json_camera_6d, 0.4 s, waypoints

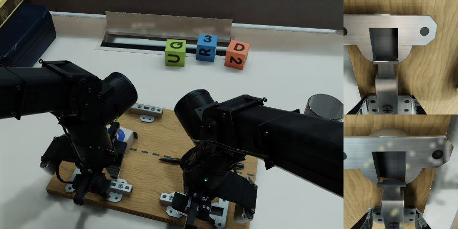R 24 154 647, -26 62 74, -25 70 -67, 40. L -116 130 673, 9 70 71, 26 -70 66, 39. Camera 613, 0 -69 -73
{"right": {"position": [0.024, 0.154, 0.647], "rotation": [0.933, 0.359, 0.030, -0.248, 0.701, -0.669], "gripper": 0.040}, "left": {"position": [-0.116, 0.130, 0.673], "rotation": [-0.961, -0.128, 0.244, 0.262, -0.700, 0.664], "gripper": 0.039}}

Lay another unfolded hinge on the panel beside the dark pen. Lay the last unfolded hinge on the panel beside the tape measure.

{"right": {"position": [0.030, 0.122, 0.607], "rotation": [0.943, 0.324, 0.078, -0.204, 0.744, -0.636], "gripper": 0.040}, "left": {"position": [-0.121, 0.093, 0.634], "rotation": [-0.947, -0.159, 0.279, 0.304, -0.729, 0.614], "gripper": 0.040}}
